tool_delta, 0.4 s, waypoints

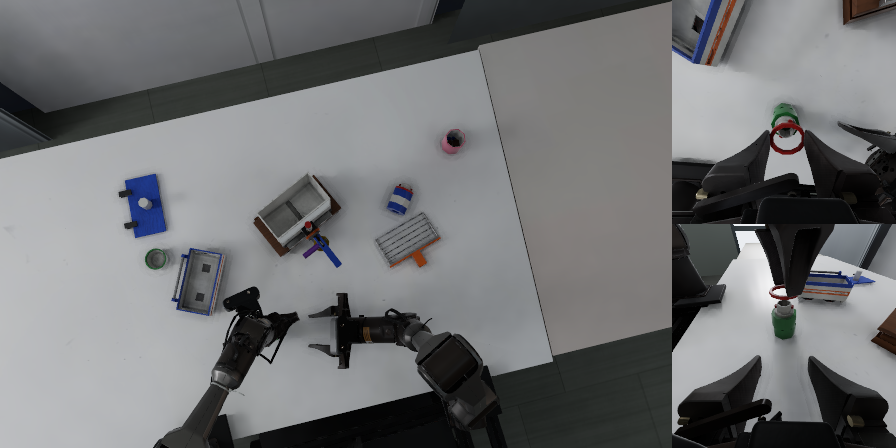R -53 1453 -29, -88 48 -2, -2 2 100, 61. L -159 1398 -25, 2 100 2, 92 -3 39, 45. Camera 1499, 0 99 15, 100 0 0

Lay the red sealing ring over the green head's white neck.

R500500500500500500501 L497496510502499496495
